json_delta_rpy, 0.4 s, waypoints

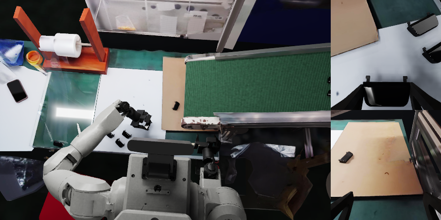R 355 -229 145, 92 4 -39, 3 -100 -4, 89. L 426 104 47, -20 -63 -75, -96 29 1, 56. Camera 16 -10 1423, 35 1 -94, 8 -100 2

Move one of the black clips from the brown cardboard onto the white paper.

{"right": {"position": {"x": -1.0, "y": -1.9, "z": -1.0}}, "left": {"position": {"x": -0.8, "y": 11.8, "z": -15.4}, "rotation": {"roll": -0.5, "pitch": -0.3, "yaw": 0.2}, "grip": 0.55}}
